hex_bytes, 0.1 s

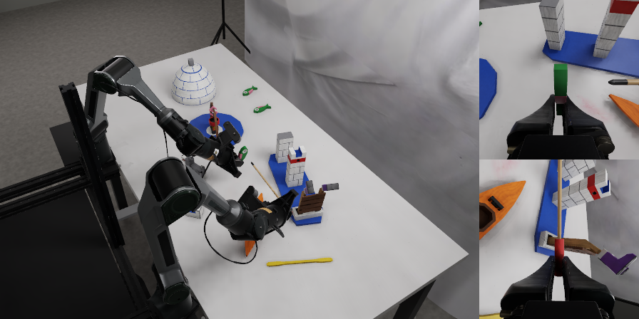R 118 894 749, 47 55 69, 56 -79 25, 11. L -8 916 958, 58 72 39, 49 8 -87, 10. Camera 1009, 0 69 73, 100 0 0

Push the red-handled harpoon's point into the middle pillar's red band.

800800800800800800FFF800800800800800800FFF
